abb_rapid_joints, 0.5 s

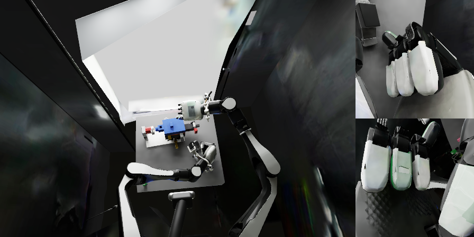R joints 12 -78 103 -116 68 16, 529 -40 250, -28 18 -94, -3 -98 -18, 32, tips 47 98 70, 52 43 77, 23 78 2, 36 76 -13, 48 75 -28. L joints 26 -113 70 99 44 29, 432 -109 22, 35 20 -91, 48 -88 0, 29, tips 30 -103 65, 35 -51 71, 9 -85 -1, 27 -83 -16, 40 -82 -29. Camera 74 8 1189, 43 0 -90, -4 -100 -2
T_ROB_R: MoveAbsJ [11.8,-78.0,103.1,-116.0,68.1,15.6], vmax, fine, tool0;
T_ROB_R: g_MoveTo 32.1;
T_ROB_R: Set_thumb [47.1,97.7,70.3];
T_ROB_R: Set_index [52.4,43.0,76.7];
T_ROB_R: Set_middle [22.7,77.7,1.7];
T_ROB_R: Set_ring [36.1,75.7,-13.4];
T_ROB_R: Set_little [48.4,74.8,-28.5];
T_ROB_L: MoveAbsJ [26.4,-112.8,69.8,99.1,44.3,28.8], vmax, fine, tool0;
T_ROB_L: g_MoveTo 28.6;
T_ROB_L: Set_thumb [29.7,-102.6,64.9];
T_ROB_L: Set_index [34.5,-51.5,70.7];
T_ROB_L: Set_middle [9.4,-85.1,-1.2];
T_ROB_L: Set_ring [26.6,-82.7,-16.3];
T_ROB_L: Set_little [39.6,-81.6,-28.6];

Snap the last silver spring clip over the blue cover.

T_ROB_R: g_MoveTo 38.0;
T_ROB_R: Set_thumb [47.1,97.3,70.2];
T_ROB_R: Set_little [48.4,74.8,-28.4];
T_ROB_L: MoveAbsJ [27.9,-113.0,72.0,101.9,41.6,26.7], vmax, fine, tool0;
T_ROB_L: g_MoveTo 25.8;
T_ROB_L: Set_thumb [29.7,-102.8,65.0];
T_ROB_L: Set_index [34.6,-51.4,70.7];
